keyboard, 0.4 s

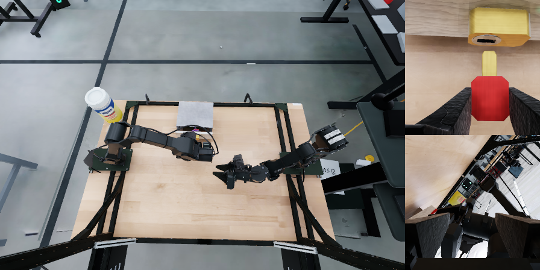R 63 779 167, -96 20 19, -28 -74 -61, 59. L -47 839 305, 8 86 51, 100 -7 -3, 23. Camera 920, 0 92 40, 100 0 0

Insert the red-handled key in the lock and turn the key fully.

L> a1 f2 w5 e1 j4 x23
